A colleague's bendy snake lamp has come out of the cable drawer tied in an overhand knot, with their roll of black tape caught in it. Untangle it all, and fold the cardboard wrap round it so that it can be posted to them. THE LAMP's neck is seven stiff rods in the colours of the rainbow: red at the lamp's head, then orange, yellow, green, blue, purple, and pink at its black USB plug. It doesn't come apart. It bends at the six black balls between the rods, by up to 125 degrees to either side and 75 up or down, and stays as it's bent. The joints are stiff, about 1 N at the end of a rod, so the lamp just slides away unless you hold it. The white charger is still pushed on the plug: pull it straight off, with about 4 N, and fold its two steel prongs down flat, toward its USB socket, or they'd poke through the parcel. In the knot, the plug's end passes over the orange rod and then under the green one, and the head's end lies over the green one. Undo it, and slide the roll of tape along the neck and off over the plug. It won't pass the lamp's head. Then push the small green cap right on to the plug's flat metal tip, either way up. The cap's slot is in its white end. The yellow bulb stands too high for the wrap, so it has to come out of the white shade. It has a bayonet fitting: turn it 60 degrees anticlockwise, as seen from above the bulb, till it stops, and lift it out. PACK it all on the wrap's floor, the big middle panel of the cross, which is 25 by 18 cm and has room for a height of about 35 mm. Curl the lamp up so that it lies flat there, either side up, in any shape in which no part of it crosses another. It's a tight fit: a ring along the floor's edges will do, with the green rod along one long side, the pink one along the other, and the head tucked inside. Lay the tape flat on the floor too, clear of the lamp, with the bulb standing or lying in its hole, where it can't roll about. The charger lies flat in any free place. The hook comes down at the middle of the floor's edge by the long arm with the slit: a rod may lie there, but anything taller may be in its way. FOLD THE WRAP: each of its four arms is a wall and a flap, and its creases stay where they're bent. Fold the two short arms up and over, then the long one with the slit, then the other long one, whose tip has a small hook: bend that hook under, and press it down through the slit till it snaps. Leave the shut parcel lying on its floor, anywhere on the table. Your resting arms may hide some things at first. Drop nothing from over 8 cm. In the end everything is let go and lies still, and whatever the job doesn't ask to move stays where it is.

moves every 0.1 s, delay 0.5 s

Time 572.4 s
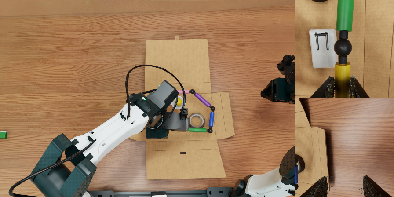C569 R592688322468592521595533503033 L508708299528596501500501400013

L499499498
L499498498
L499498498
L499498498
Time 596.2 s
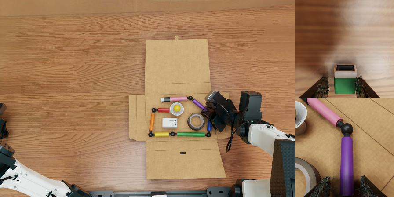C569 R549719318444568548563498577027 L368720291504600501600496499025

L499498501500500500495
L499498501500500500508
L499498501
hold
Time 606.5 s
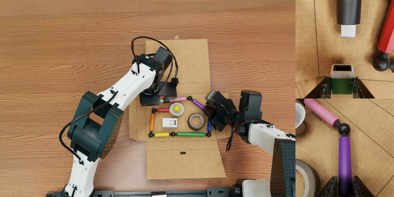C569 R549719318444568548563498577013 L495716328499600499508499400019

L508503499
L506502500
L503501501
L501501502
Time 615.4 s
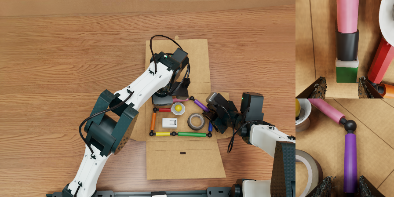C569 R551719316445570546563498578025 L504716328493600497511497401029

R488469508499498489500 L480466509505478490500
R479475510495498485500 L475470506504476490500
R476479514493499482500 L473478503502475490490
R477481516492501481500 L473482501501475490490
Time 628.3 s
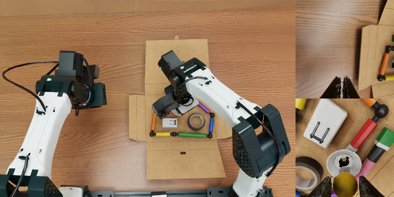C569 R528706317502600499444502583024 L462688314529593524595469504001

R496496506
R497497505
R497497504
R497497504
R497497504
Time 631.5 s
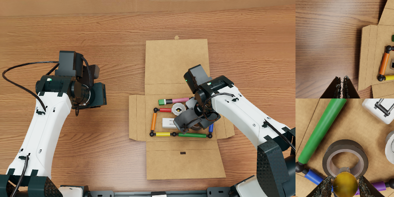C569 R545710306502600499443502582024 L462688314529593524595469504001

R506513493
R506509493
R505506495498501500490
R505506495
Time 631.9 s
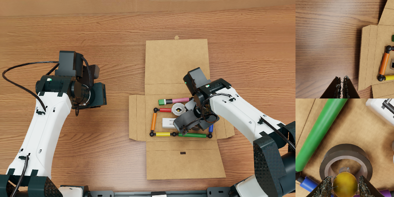C569 R545714306502600499443502582024 L462688314529593524595469504001

R505506495
R501503498499501500490
R497499501500500500490
R497499501
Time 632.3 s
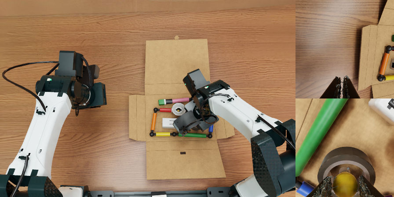C569 R545716306502600499443502582024 L462688314529593524595469504001

R498499502
R498499503
R498499502
R499499502
R499499502
R499499502
R499499502
R499499502
R499499502
R499499502
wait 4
R499499500500500501514
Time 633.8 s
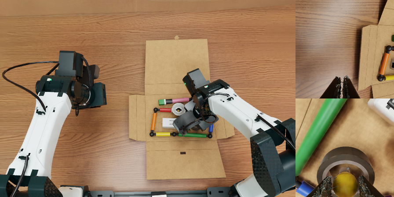C569 R545716306502600499442502582024 L462688314529593524595469504001

R499499500500500501510
R500499500500500500506
hold
hold
hold
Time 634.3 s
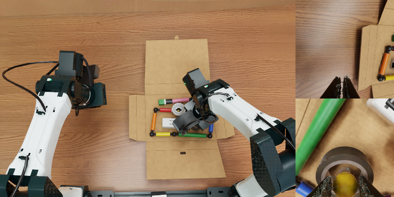C569 R545716307502600499442502582026 L462688314529593524595469504001

hold
R499494502503500502500
R498488504505500502500
R499483503504501502500
R499477503504501502500
R501472504504502503500
R503470504503503505500
R503468504500504504500
R504468504497503503500
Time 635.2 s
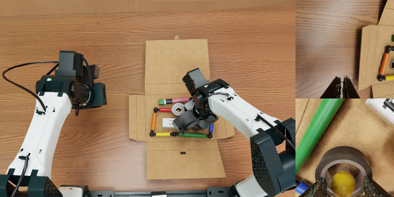C569 R545716307502600499442502582034 L462688314529593524595469504001

R509475517495506507500
R515485528493510511500
R519496532490511514500
R518500529489510516500
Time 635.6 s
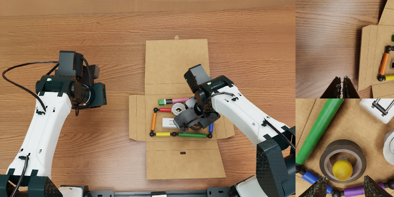C569 R545709307501600499443501582034 L462688314529593524595469504001

R516500526491510519465 L500500500501502500500
R515499524492511520465 L500501500501503501500
R515500519493512521489 L500503500500504501500
R514501517494513522500 L500506500499504500500
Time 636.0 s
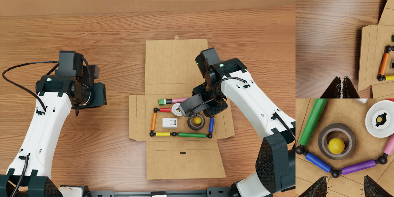C569 R549701313495600493452504588034 L462688314529593524595469504001

R515503514495514522500 L501510500500509498500
R515503512496514522500 L503513499501514497500
R514504508498515522500 L505518498502520495500
R514504506499515522500 L507520497502524493500
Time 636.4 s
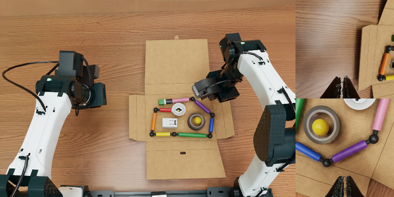C569 R556702322478596484466508594000 L462688314529593524595469503001

R514506502500516522500 L508520497504526492500
R515510498500516522500 L510519497506527491500
R514514492500517522500 L511517497508527490496
R514514490501517522500 L511516497508527490500
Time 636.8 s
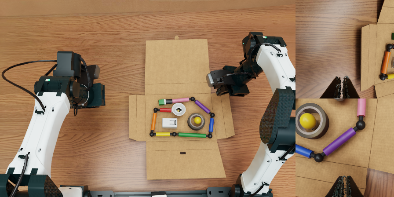C569 R562704326457589483481509598000 L462689314532592524595468495001

R514514486502518522500 L511516497510526489500
R514514485503518522500 L511516497511526489500
R514515482504518521500 L511516496512525488500
R513515481505518521500 L511515497513524488500
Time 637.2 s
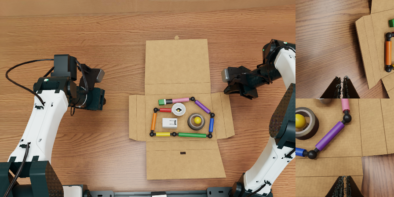C569 R569706328439579493498507600000 L462695314543588520589463474001

R514515479506519520500 L511515497515523487500
R514515477507519519500 L511515497516523487500
R502512482508515515500 L511516496516522486500
R491509487509511512500 L511515496517521486500
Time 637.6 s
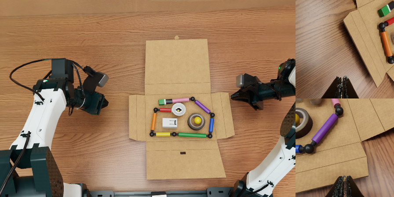C569 R575711325425566509518507598000 L463700314555582517577459451000

R484503493508506508500 L511515496519520486500
R483498495505503507500 L511514497520519486500
R488495497502502505500 L510513496521517486500
R491494497501501503500 L510513496522516486500
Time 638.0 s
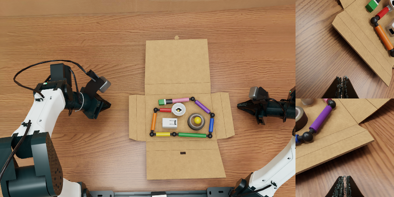C569 R581718319420552528537506593000 L464705315566573516560461431000

R492494497 L510512496522515486500
R493494497 L510512496522514486500
R493494497 L510512496523512486500
R494494496 L509511496523511486500
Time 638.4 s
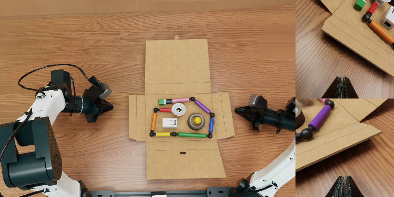C569 R579721317419545537542501591000 L465711316576563516543470415000

R494494496 L511508495516508489500
R494495496 L512506495510505493500
R494495497 L513504495504503496500
R494495497 L513504494499502497500
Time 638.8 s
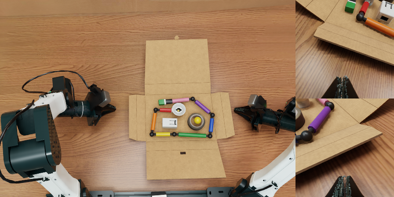C569 R578721317419544537543502590000 L467716317584551517528487405000

R494495496 L515504493498502498500
R494494496 L515505493497502498500
R494494496 L513504493496502499500
R494495497 L509502495496502499500
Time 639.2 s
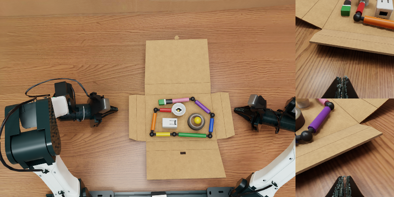C569 R578721317419544537543502590000 L469720318588543521521504402000

R494495497 L506501496497501499500
R494494496 L505501496
R494494496 L505501496
R494495497 L505501496
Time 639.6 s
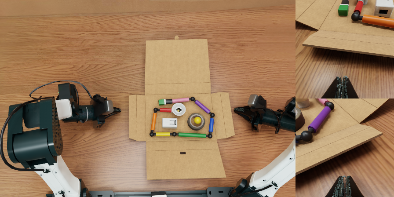C569 R578721317419544537543502590000 L471721318588542520520505402000

R494495497 L505501496
R494495496 L505501496
R494494496 L505501496
R494495496 L505501497
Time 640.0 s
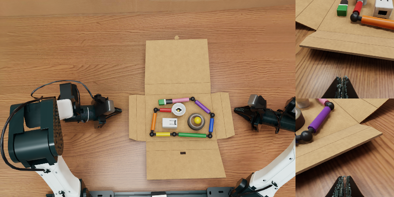C569 R578721317419544537543502590000 L472721318588543520520504402000

R494495497 L503501498
R494495497 L502500499
R494494496
R494494496
R494495496
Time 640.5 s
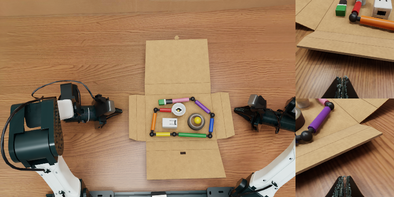C569 R578721317419544537543502590000 L473721317588543519520503402000

R494495497
R494495497
R494494496
R494494496
R494495497
R494495497
R494495496
R494495496
R494495496
R494495496
R494495496
R490493496502499502500 L501497500501500500500
R487492497503498501500 L502494501503500500500
R487492498504499500500 L505497500503500501500
R488492497505500501500 L507499499502500503500
R487492495504501502500 L511499498
R485493495503501502500 L513498499
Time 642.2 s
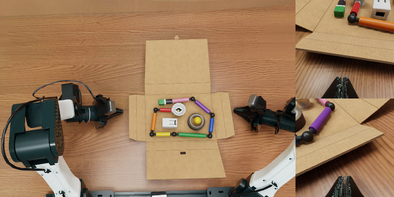C569 R577721317418544538543502590000 L473721317589542518519502402000

R484494496 L512498500500498502500
R485494497 L510497501499497501500
R487489497499501505500 L507489501499498499500
R489484496498501507500 L507480501499499497500
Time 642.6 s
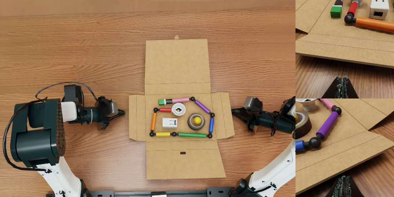C569 R574720316418543538541499591000 L476722316589542518518504402000

R489478498500500506500 L509473502501500496500
R487474499502500505500 L511470501502500496500
R483473499503500504500 L514472501502500497500
R481474497502500505500 L515475503502499499500
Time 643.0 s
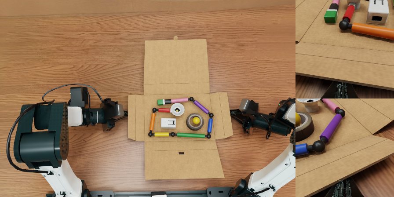C569 R570720315418543539541496591000 L480723315589542518518505402000

R480477496501500505500 L517485502499499499500
R479477497500501506500 L518495501497498499500
R478479497500501506500 L516501500497498499500
R477481496498501507500 L514503500496498500500
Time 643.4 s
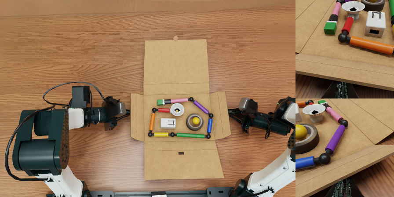C569 R567715314417541538541497591000 L483718315590541518518504402000

R476486494496500507500 L510503498495499499500
R476489492495499507500 L509502497496500498500
R477494492495499506500 L507501496496500498500
R478498491494499504500 L506500496497501498500
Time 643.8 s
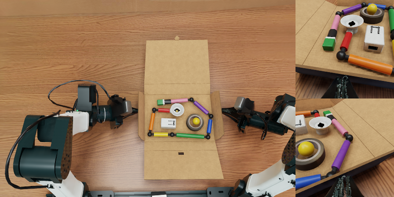C569 R562710313417540539540493591000 L489714316590538519518506402000

R480502492493500503500 L503501498
R482505493493501502500 L502502499499501500500
R486512494492502501500 L499502503501500501500
R488517493490503500500 L497502507502498502500
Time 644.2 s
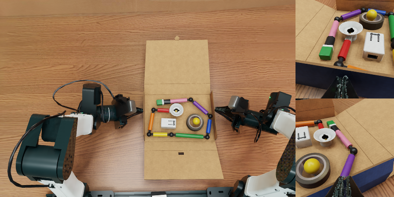C569 R556706313416539539539492592000 L492714316591537519518505402000

R490521493489503499500 L496495514505498502500
R492524493489504497500 L495489520508497502500
R495527494490504496500 L494487520508497503500
R498530494489504495500 L494485518507497503500
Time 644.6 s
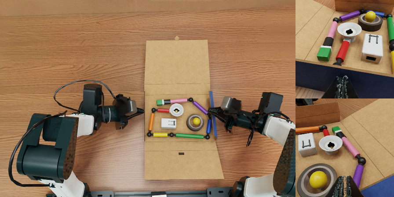C569 R549706312415537538538493592000 L493714315591536518518503402000

R501532494490504494500 L494483516507497503500
R503534494492503492500 L494479516508497503500
R507531499493503491500 L498477514507498503500
R510526504494504490500 L501476512507498502500
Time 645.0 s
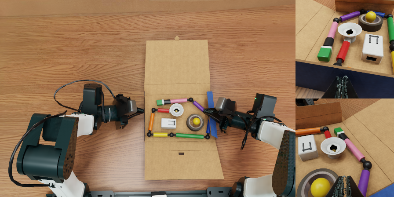C569 R546708312415537538538493592000 L493714316591536518518503402000

R510523504495504491500 L502483508506498502500
R510523504496504490500 L502490504504498502500
R510523503496504490500 L506499501501498502500
R510523503496504490500 L508505499499498502500
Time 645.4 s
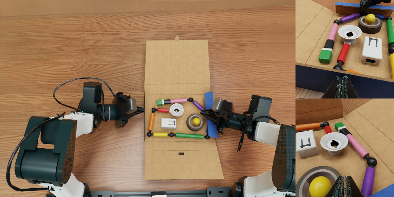C569 R545712312415539537538496592000 L493711316591537517518501402000

R510523503496504490500 L511504499498498502500
R510523503496504490500 L514504499498498501500
R510523503496504490500 L515504502498499502500
R510523503496504490500 L513507505498497503500
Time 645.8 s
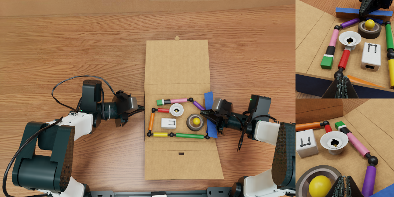C569 R545712312415539536538497593000 L494708316591537518518503402000

R510523503496504490500 L511506514500496504500
R510523503496504490500 L511505519502495504500
R510523503496504490500 L510509519502495505500
R510523503496504490500 L507513518502494506500
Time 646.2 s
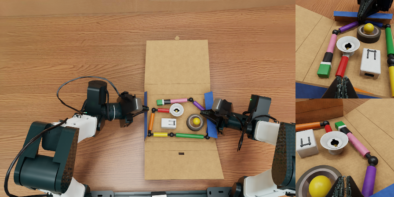C569 R545712312415539536538497593000 L498708315592536517517505402000

R509521503496504491500 L504517516501494507500
R509520503496504491500 L501519516501493507500
R507518499496503493500 L499519516502493507500
R505516496496503494500 L496520516503493507500
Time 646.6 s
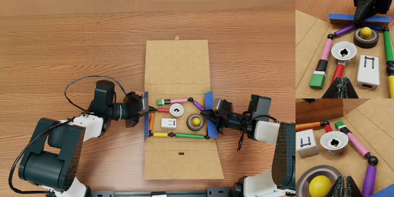C569 R545712312415539536538497593000 L503708315592536516515505401000

R503513496496503495500 L494519515502493508500
R502510495497503497500 L492519514500493508500
R501509495497503497500 L492515513501493508500
R501508495497503498500 L492514513501494507500
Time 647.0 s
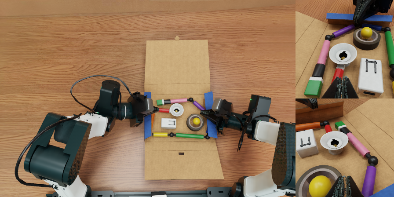C569 R545712312415539536538497593000 L506710316592536514513505401000

R501508496496502498500 L493513513502494507500
R501507496496502498500 L493512513502494507500
R501507496496502498500 L493513511501494507500
R502507496496502498500 L493513510500494506500
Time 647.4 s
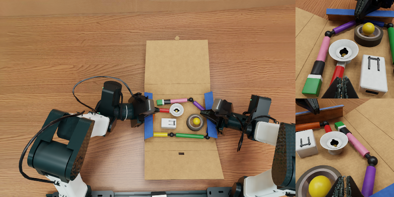C569 R545712312415538537538496592000 L507713316592538515514505401000

R502507496496502498500 L493513510501494506500
R501507496497502498500 L493513510501494506500
R504508499497503498500 L493514508499494506500
R505509501496503497500 L492514505499495506500
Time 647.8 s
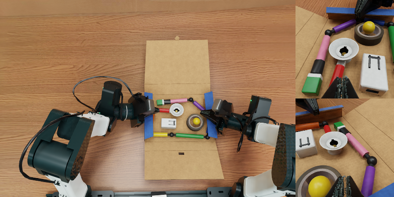C569 R545712312416538538539496592000 L506713316591538515514505401000

R507510503496504497500 L492515503498495505500
R509510505496504496500 L492516501497495505500
R509511506496505496500 L492517500496495505500
R508511506497504496500 L492517501496494506500
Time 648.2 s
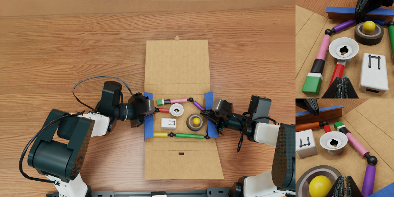C569 R545712312416538538539496592000 L506713316591538515514505401000

R508511506497504496500 L492515502497495505500
R508510505497504496500 L492515503497495505500
R508510505497504496500 L492515503497495505500
R508510505497504496500 L492515503497495505500
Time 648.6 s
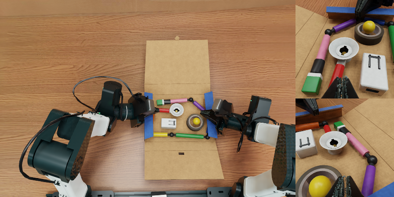C569 R545712312416539537540497592000 L506714316591538515514505401000

R508510505497504496500 L493515502497495505500
R507510505497503496500 L493515502497495505500
R507510505498503496500 L493514502498495505500
R507509504498503496500 L494512503498495504500
R507509504498503496500 L494511503498496504500
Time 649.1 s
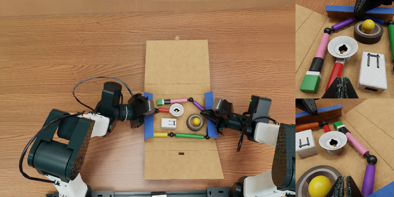C569 R545712312416539538540498592000 L506714316591539515514504401000

R507509504498503496500 L494510503498496504500
R507509504498503496500 L495510503499496504500
R507509504498503496500 L495510503499496504500
R507509504498503496500 L494510503498496504500
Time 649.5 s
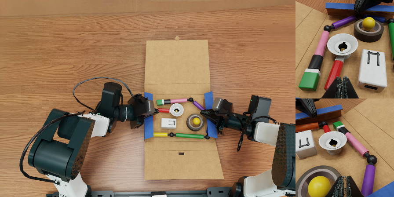C569 R545712312416539537540499592000 L506715315591540515515503401000

R507509504498503496500 L494510503498496504500
R507509504498503496500 L495510503499496504500
R507509504498503496500 L495510503499496504500
R507509504498503496500 L494510503498496504500
R507509504498503496500 L494510503498496504500
R507509504498503496500 L494510503499496504500
R507509504498503496500 L495510503499496504500
R507509504498503496500 L495510503498496504500
R507509504498503496500 L494510503498496504500
R507509504498503496500 L494510504499496504500
R507509504498503496500 L494510503499496504500
R507509505498503496500 L495510504498496504500
R506509505498503496500 L494511504498496504500
R506509507498503497500 L494512506498496505500
R506508508498502497500 L494514507497495505500
R505509514498502497500 L494513515498496505500
R505509520498503496500 L494512522498496505500
R505509524498503496500 L494512527499496505500
R505509526498503495500 L492513531500495505500
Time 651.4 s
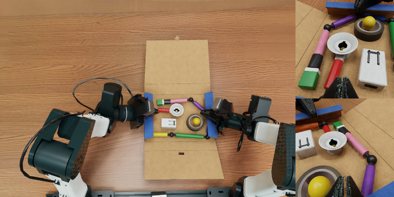C569 R545712312416539537540499592000 L506715315590540515515503401000

R504510526498503495500 L491513534501494506500
R503510526498502496500 L489513535502493506500
R502510525498502496500 L489513536502493506500
R502510525498502496500 L488514537502493506500
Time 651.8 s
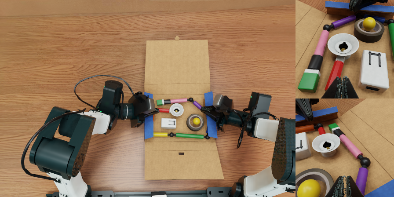C569 R545712316415538538540499592000 L506715317591540512513500401000

R502510525498502496500 L488514537502493507500
R502510526498502496500 L488514537502493507500
R501509523498503496500 L488512535502494506500
R501507520498503497500 L489510533502494506500
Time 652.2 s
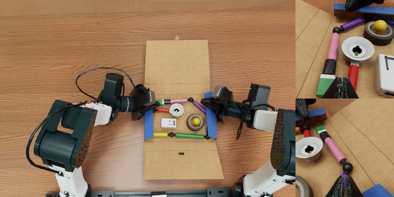C569 R546712324416538538541499591000 L507715323591539511513499401000

R501502513498503497500 L489503525502494504500
R501495508499504498500 L490496518503495503500
R500489505500504499500 L491489514503496502500
R499484503501504500500 L492482514504496501500
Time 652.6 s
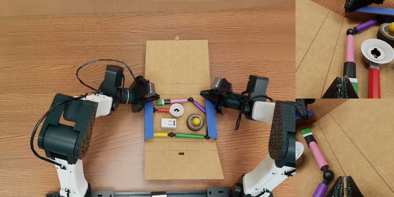C569 R546712331416539539541498591000 L507715330591539511513499401000

R498481501502503500500 L492478513505496500500
R497482498 L493474513506497499500
R497487497 L495473512507497498500
R497491496500501501500 L496473512507498498500
